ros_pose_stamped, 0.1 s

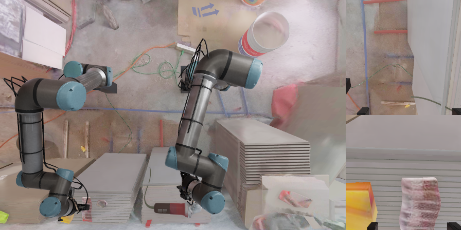R 748 -298 67, 43 0 -90, 0 100 0, 75. L 541 231 213, 0 -35 -94, 100 0 0, 88. Camera 245 186 1183, 0 2 -100, 1 100 2
right_pose: {position: {x: 0.7482, y: -0.2976, z: 0.0674}, orientation: {x: 0.002, y: 0.976, z: -0.002, w: 0.219}}
right_gripper: {position: 0.0753}
left_pose: {position: {x: 0.5406, y: 0.2307, z: 0.2129}, orientation: {x: 0.696, y: 0.696, z: -0.125, w: 0.124}}
left_gripper: {position: 0.0876}

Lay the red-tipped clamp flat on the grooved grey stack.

right_pose: {position: {x: 0.7051, y: -0.3398, z: 0.1272}, orientation: {x: 0.001, y: 0.976, z: -0.002, w: 0.218}}
right_gripper: {position: 0.0756}
left_pose: {position: {x: 0.5407, y: 0.2307, z: 0.2127}, orientation: {x: 0.696, y: 0.696, z: -0.125, w: 0.124}}
